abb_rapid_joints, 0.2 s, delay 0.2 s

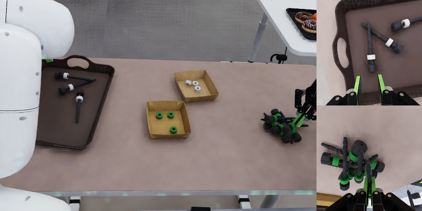R joints 26 -12 -26 -143 22 116 48, 377 -328 63, -25 43 -87, -86 -51 0, 8. L joints -12 32 30 -84 -34 101 132, 662 459 92, -9 -33 -94, -97 25 0, 35. Camera -256 197 709, 73 -10 -67, -7 -99 8
T_ROB_R: MoveAbsJ [26.0,-12.2,-26.1,-143.3,22.0,116.4,48.1], vmax, fine, tool0;
T_ROB_R: g_MoveTo 8.0;
T_ROB_L: MoveAbsJ [-12.3,32.4,30.2,-84.1,-34.1,101.0,132.0], vmax, fine, tool0;
T_ROB_L: g_MoveTo 35.3;

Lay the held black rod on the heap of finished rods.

T_ROB_R: MoveAbsJ [26.0,-11.1,-26.2,-143.7,22.7,117.5,47.1], vmax, fine, tool0;
T_ROB_R: g_MoveTo 0.0;
T_ROB_L: g_MoveTo 35.1;
